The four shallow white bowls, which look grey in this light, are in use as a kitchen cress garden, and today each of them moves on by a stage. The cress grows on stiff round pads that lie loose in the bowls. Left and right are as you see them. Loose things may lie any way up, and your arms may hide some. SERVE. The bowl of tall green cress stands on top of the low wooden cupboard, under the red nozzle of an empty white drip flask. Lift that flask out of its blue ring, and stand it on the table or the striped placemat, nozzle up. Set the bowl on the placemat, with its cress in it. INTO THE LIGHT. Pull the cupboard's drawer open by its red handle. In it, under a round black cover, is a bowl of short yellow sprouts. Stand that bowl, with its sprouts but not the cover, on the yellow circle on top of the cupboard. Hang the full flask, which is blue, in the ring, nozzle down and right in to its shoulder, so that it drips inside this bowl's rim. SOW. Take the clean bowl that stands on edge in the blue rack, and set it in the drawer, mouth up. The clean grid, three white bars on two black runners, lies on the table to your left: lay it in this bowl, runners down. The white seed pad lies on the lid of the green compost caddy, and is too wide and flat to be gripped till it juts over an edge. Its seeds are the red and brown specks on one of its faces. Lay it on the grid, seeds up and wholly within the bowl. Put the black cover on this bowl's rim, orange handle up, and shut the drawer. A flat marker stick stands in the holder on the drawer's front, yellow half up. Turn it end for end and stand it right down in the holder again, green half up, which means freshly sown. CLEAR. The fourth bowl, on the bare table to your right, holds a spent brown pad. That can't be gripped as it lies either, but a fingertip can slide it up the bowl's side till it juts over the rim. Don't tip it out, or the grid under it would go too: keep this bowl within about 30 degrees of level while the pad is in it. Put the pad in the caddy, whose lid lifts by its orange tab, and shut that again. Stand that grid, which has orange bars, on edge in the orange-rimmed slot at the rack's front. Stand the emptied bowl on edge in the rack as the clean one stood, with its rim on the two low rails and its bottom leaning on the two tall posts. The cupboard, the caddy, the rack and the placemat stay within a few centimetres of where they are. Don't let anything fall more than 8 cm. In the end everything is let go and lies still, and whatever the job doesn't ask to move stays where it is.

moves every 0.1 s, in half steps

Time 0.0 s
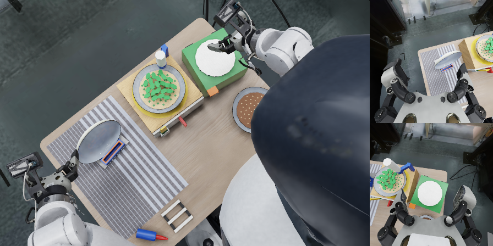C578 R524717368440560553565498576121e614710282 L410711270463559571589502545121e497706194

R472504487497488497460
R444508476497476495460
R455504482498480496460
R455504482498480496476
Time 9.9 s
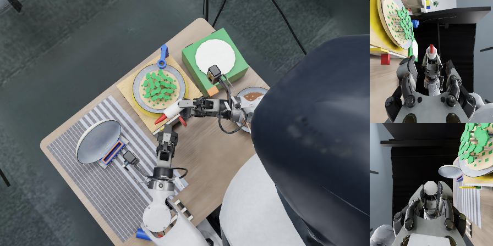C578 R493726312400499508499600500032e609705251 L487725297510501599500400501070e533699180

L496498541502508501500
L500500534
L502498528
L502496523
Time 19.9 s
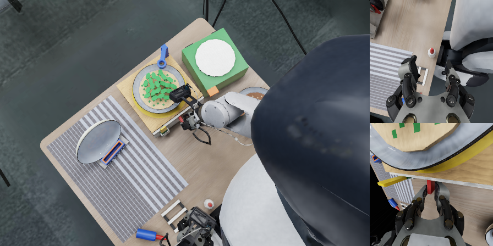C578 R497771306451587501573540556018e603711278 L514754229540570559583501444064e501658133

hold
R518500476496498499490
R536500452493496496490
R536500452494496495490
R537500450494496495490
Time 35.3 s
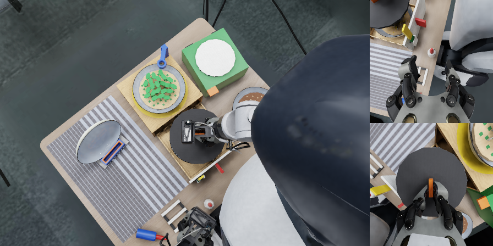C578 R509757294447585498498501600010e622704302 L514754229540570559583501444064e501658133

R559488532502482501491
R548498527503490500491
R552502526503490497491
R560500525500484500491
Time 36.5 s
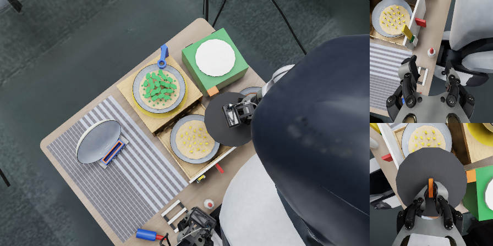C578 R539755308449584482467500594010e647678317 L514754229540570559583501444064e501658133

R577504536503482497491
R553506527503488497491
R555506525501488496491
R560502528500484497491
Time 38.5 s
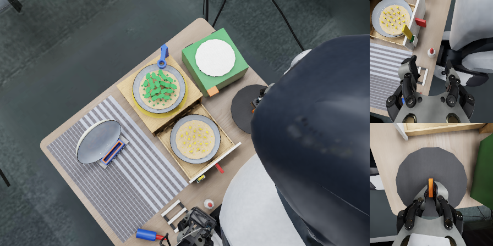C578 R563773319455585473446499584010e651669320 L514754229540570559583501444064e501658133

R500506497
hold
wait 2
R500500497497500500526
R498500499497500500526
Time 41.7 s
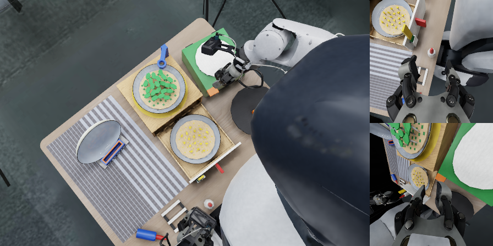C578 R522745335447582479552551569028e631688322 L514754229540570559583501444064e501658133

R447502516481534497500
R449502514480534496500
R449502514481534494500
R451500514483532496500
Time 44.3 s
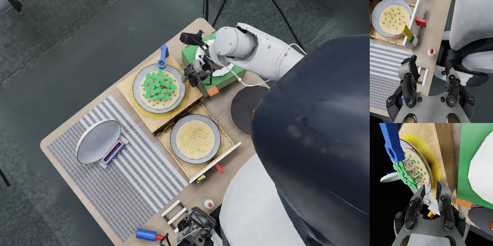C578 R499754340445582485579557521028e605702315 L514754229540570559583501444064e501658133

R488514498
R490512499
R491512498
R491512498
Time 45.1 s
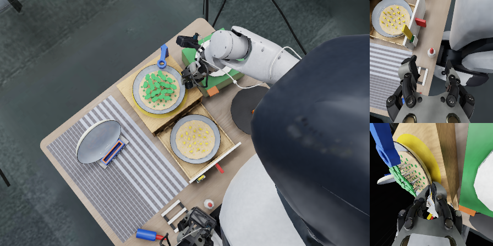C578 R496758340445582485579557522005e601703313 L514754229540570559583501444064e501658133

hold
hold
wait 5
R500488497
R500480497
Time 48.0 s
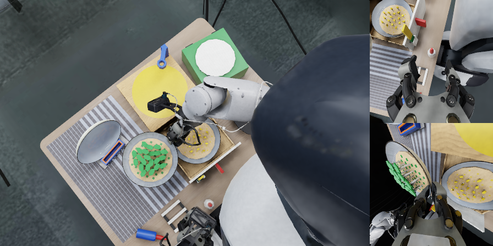C578 R486755286457582462563557553004e591707302 L514754229540570559583501444064e501658133

R470506461
R461512456
R453514439
R470508458e469504463
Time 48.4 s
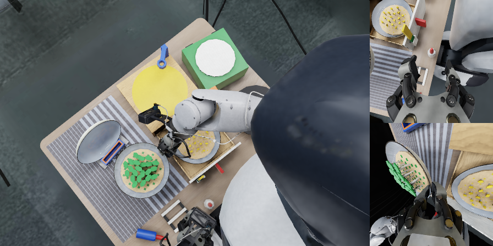C578 R479757278457582462563557553004e585707297 L514754229540570559583501444064e501658133

R468508460e468502460
R461512451
R452514436
R470506456
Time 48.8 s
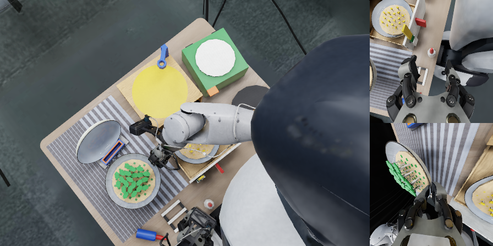C578 R472760269457582462563557553004e578707290 L514754229540570559583501444064e501658133

R471512460
R463526458
R463528448
R473536461
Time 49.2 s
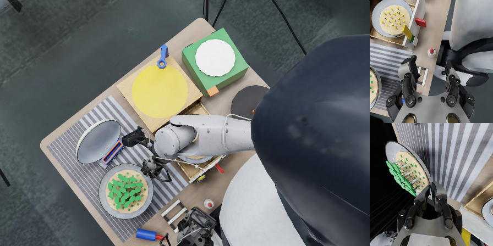C578 R466764262457582462563557552004e572706285 L514754229540570559583501444064e501658133

R481544479
R492546488
R495524493
R495518496
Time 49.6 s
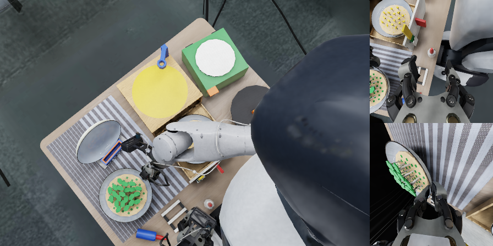C578 R464773258457582462563557553004e569704282 L514754229540570559583501444064e501658133

R494520500
R499522502
R497518500
R497514500
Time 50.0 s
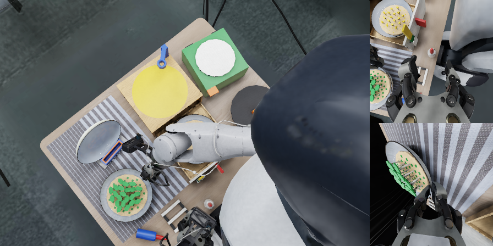C578 R464777258457582462563557553004e568704282 L514754229540570559583501444064e501658133

R497512500
R496510502
R496510502e493496515
R496508502e494496516
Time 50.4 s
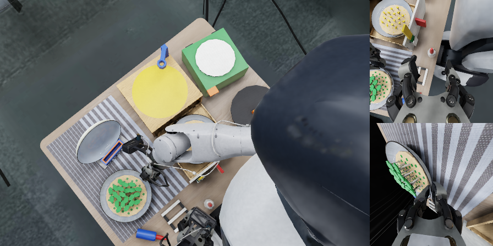C578 R463779258457581461563558552004e566703282 L514754229540570559583501444064e501658133

R500508506
R502506507
hold
hold
R500500503502498501523
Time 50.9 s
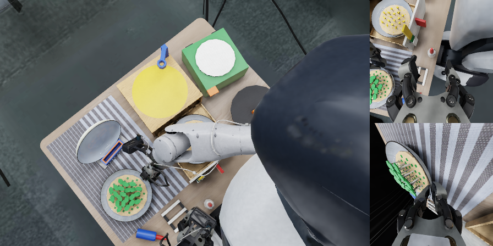C578 R463780258457582462563558553006e566703283 L514754229540570559583501444064e501658133

R500500503502498501523
R502504504503500500518
R505506504
R505506504
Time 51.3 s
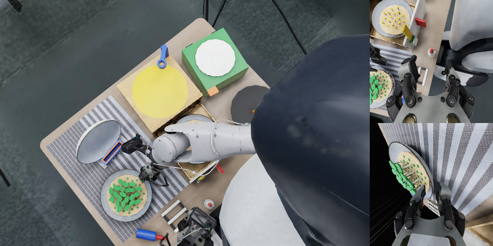C578 R463779258456581462562558553026e566703283 L514754229540570559583501444064e501658133

R506506502
R506506502
R527472521
R547438537
R557440544504508501500
R563462540506512502500
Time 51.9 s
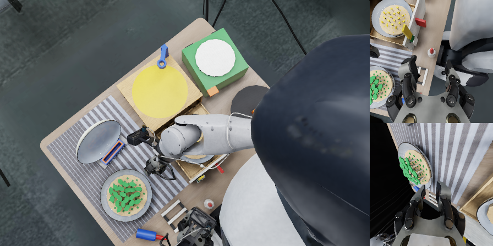C578 R470768264454582464563558552026e577707288 L514754229540570559583501444064e501658133

R568474531504512501500
R568478534506514500500
R570480536506516500500
R570482536504516501500e580512477
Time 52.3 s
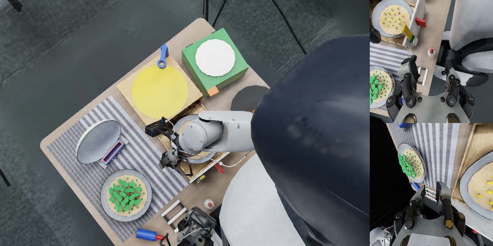C578 R482762271450582471567557547026e593710288 L514754229540570559583501444064e501658133

R571490537504516501500e581508467
R574496534503516500500
R574498534506516500500
R573504538506516500500
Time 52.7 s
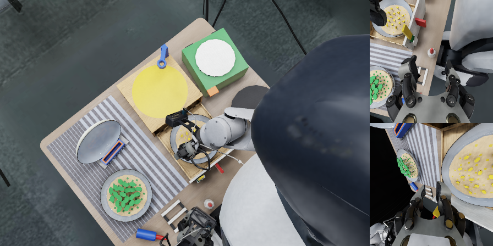C578 R495759278446581479571558541026e608711283 L514754229540570559583501444064e501658133

R574512537504514498500e575490459
R575516538504514498500e571486453
R574516534503516500500
R574518537504514501500
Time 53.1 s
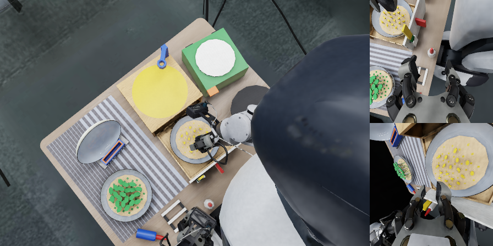C578 R507760285443581487573558536026e621708276 L514754229540570559583501444064e501658133

R575520535504514498500
R575522535504514498500e559472461
R572520535503514500500e553470459
R569520533504514498500
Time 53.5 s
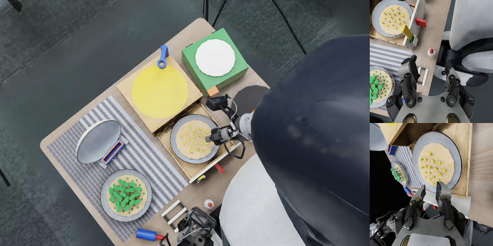C578 R519763292441580494575558531026e631704270 L514754229540570559583501444064e501658133

R548514520503508497500
R540512515501506498500
R537510518503506500500
R538512517503506497500
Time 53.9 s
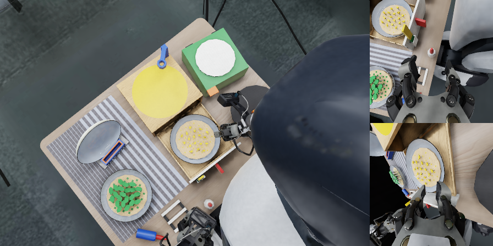C578 R527765297440580499577558528026e637700267 L514754229540570559583501444064e501658133

R531510513501504498500
R525508511501504498500
R523508509
R518506507501504498500
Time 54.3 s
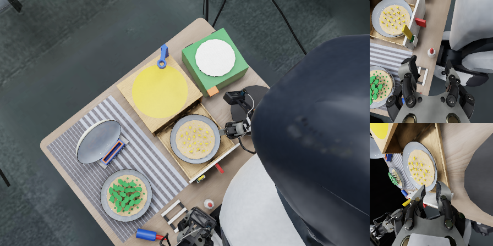C578 R531766299440580501578558526026e640698266 L514754229540570559583501444064e501658133

R519506508
R519506506
R518506507501502498500
R513504506
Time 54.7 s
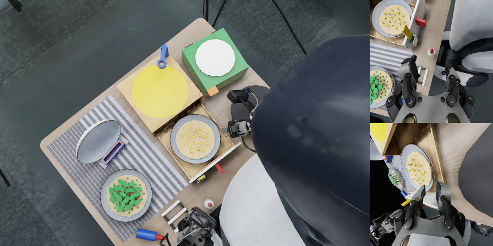C578 R534766300440580502578558525026e641697265 L514754229540570559583501444064e501658133

R509504502
R504502501
R504502501
R504504501
R506504500
R506504500
R506504500
R504504501
R504504501
R503502500
R503502500
R503502500
R504502501
R504502501
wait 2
R490518499
R482532500
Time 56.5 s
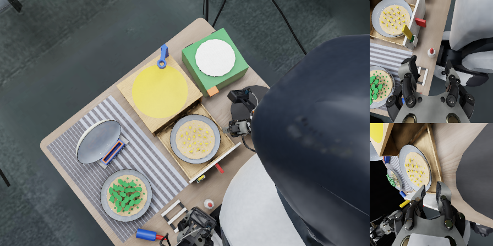C578 R534768300441580503578557525026e641697265 L514754229540570559583501444064e501658133

R476534498
R479524500
R482518500
R484514500
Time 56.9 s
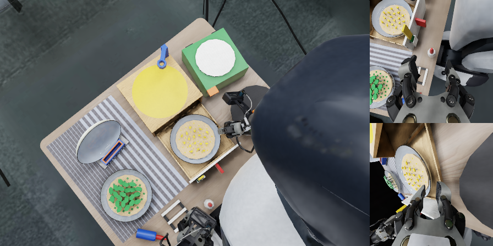C578 R531773301441581503578557525026e637699266 L514754229540570559583501444064e501658133

R486514498
R486512498
R486510498
R487510500
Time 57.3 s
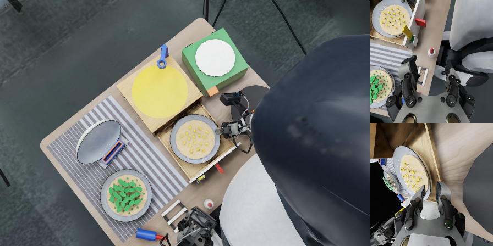C578 R529776301441581503578557525026e635701266 L514754229540570559583501444064e501658133

R487510500
R491506498500502500474
R494502498499500502474
R497500497499500502486
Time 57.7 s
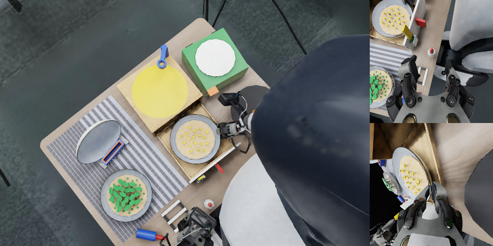C578 R528777301441580503578557525005e633702266 L514754229540570559583501444064e501658133

hold
hold
hold
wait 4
R500472497 L473496514500496506461
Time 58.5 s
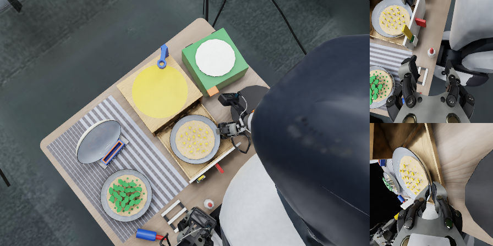C578 R527777301440580503578557524005e633702266 L514754229540570559583501444064e501658133

R501444496 L445490527502492510461
R498424499 L429486537504490511473
R499448502 L455490525502492507491
R500450503 L455490525503492508500
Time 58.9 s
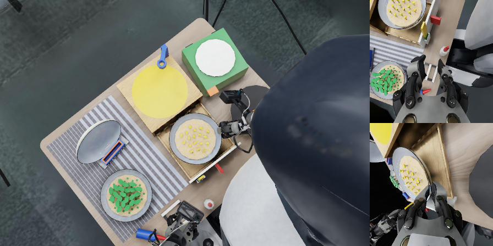C578 R528765299441580502578557524005e636700266 L503752234532572562586506449027e501660134

R505440504 L444488529502492510500
R499424507 L429486534502490513500
R499450507 L454490526503494508500
R495468509e494502495 L455490525502494507500e484512507
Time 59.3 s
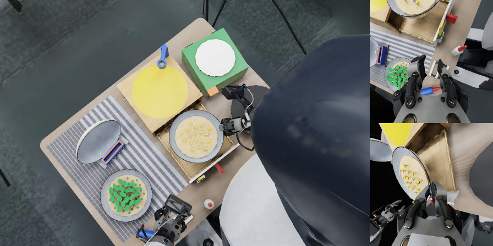C578 R528755300441580502578557524005e638699267 L493750239524573564588512454027e501664135

R495476512e487506494 L444490529501490508500e481516510
R487470515 L429488534502490513500
R488476514 L454490524503494508500
R482484521 L452490522503494508500
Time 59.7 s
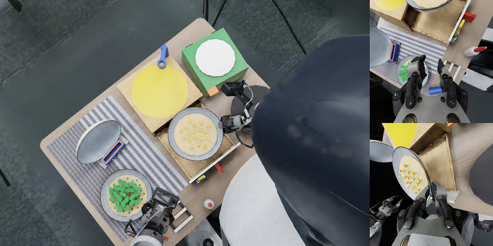C578 R527752302441581502578557524005e636700267 L482748244516573566589518459027e498667137

R475490529 L443490527501492508500
R469490537e458524509 L429488534502490510500
R478492523e465516494 L454490524503492508500
R468494531 L453492521503492508500
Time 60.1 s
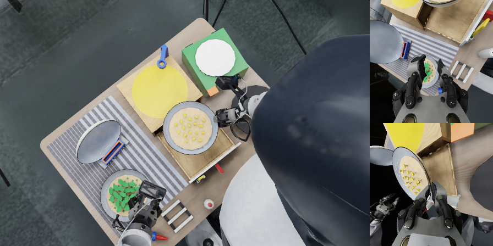C578 R522751307441581502578557524005e630704269 L472746249508573568590524464027e496671140

R461500543 L443490527502492510500
R452498556 L429488534501490511500
R466496537e456518512 L454490524502492507500
R469496534e455516506 L456490523502492507500
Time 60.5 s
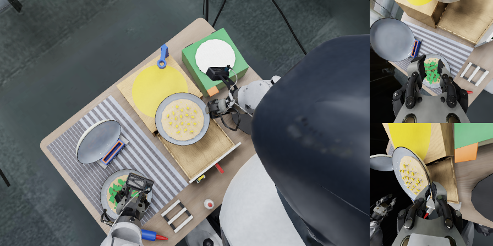C578 R516752314441581502579557525005e622708274 L461744254499573568590530469027e494676143

R465498535 L443492527503490508500
R458496549 L430486535504490511500
R470496535 L455492522502494507500
R473496529e464508509 L455490525502494507500
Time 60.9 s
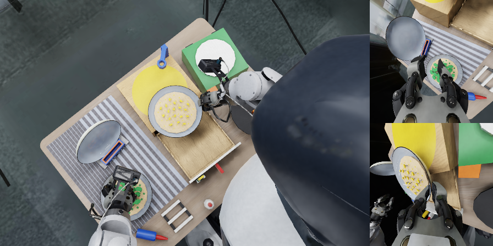C578 R510753320441581503579557524005e615710278 L451742259492572569590535474027e491680147

R471498531e459508507 L443492527501490508500
R466496537 L430486535504490511500
R475494526 L456490523503494505500
R479494522 L455490522502492507500
